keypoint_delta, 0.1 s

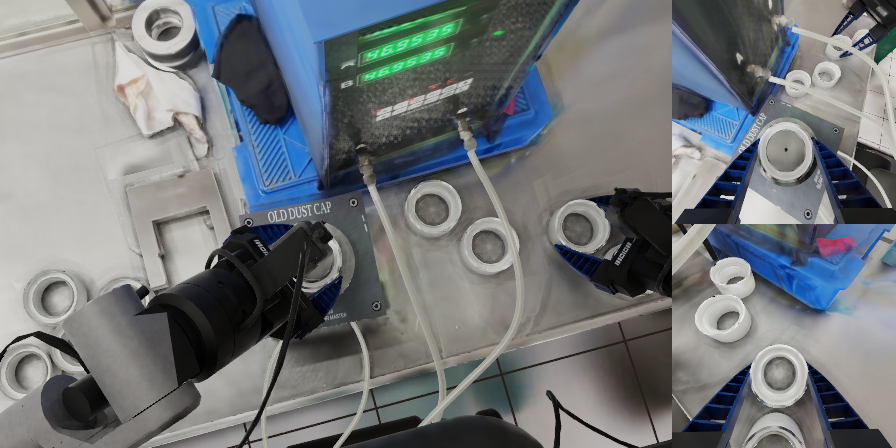R 313 949 168, -54 74 39, 58 0 82, 68. L -28 848 114, 52 74 43, 64 0 -77, 70. Camera 970, 0 98 18, 100 0 0

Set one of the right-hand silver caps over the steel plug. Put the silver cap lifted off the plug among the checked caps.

R500495500506500509493500491 L501498501491500510508500488
